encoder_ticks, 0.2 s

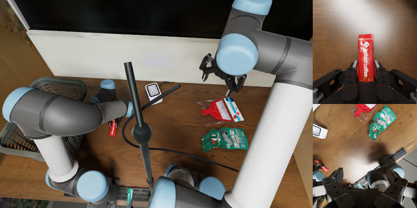R joints -200 -112 73 -51 -90 21, 276 -203 576, 0 0 -100, -66 -75 0, 85. L joints -195 -75 126 -122 -95 167, 390 265 31, -33 1 -94, 1 100 0, 29. Camera -145 -12 1081, 55 2 -83, 5 -100 1
-225,773,2881,1466,1027,2289,85,-171,1192,3479,662,972,3945,29

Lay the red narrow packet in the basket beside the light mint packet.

-225,773,2881,1466,1027,2289,85,-161,1077,3409,843,959,3906,0
